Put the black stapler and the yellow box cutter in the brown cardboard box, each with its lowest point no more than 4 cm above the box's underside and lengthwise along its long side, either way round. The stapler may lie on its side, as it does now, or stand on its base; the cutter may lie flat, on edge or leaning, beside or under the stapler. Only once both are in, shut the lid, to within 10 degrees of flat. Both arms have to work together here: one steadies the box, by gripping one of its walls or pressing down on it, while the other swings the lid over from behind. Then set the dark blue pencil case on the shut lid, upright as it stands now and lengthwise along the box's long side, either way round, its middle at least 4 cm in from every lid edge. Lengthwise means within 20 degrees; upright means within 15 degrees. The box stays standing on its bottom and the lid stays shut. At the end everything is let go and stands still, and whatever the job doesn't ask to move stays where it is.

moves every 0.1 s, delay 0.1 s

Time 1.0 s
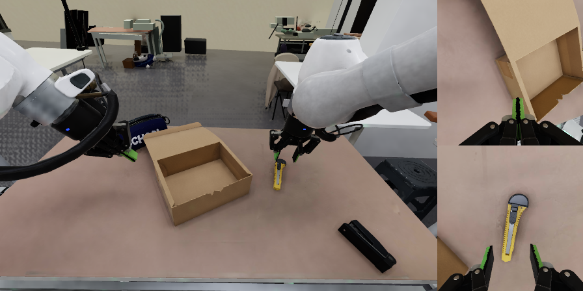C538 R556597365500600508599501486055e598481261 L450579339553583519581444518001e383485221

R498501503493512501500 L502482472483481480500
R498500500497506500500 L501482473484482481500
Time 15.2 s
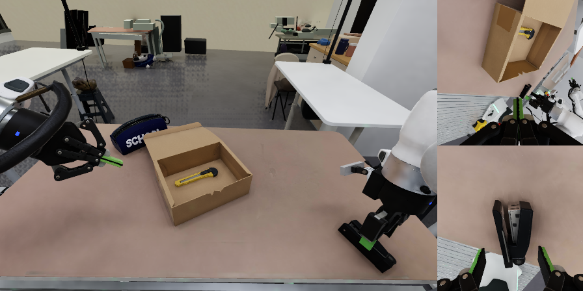C538 R596608305503598482591504542075e620486215 L451568323576562519538434565000e377497198

R501514502500501500460
R501514501500501500460
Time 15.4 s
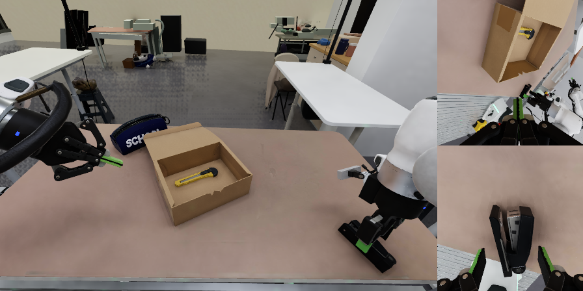C538 R596611305503598482591504542074e619484218 L451568323576562519538434565000e377497198

R501508501500500500460
R501502501500500500460
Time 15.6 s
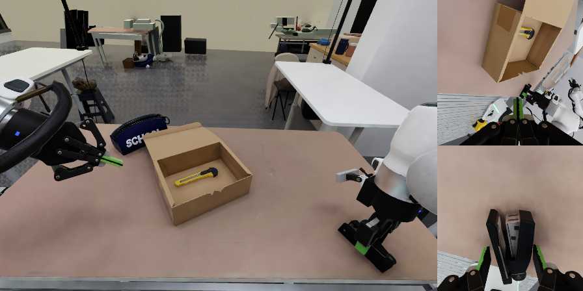C538 R597613305503598482591505542058e618483220 L451568323576562519538434565000e377497198

R501499501500500500460
R501499501500500500460
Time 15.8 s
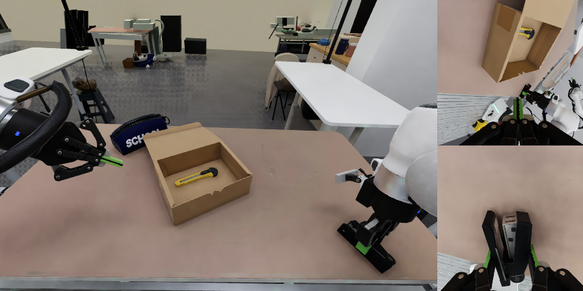C538 R597614305503598482591504542048e618483220 L451568323576562519538434565000e377497198

R501499501500500500460
R500484501500500500460
